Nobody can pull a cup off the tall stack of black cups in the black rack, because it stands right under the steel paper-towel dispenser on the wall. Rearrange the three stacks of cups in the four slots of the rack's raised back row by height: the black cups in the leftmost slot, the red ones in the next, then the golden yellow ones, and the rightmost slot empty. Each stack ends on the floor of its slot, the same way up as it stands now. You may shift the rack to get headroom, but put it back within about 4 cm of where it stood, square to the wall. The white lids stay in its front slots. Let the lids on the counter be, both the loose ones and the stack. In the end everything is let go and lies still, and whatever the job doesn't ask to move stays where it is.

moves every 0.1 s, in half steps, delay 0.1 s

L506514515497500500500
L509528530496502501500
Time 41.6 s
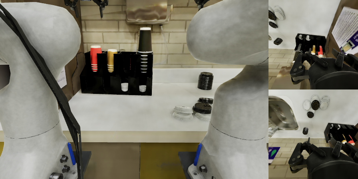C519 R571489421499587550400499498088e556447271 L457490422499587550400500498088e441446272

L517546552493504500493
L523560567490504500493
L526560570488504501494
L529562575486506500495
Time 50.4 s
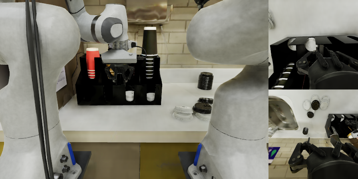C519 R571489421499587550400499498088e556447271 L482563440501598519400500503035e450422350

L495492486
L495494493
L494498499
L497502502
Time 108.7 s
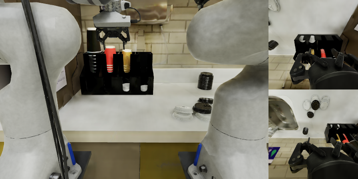C519 R571489421499587550400499498088e556447271 L475523452500592540400500500088e448421321

done
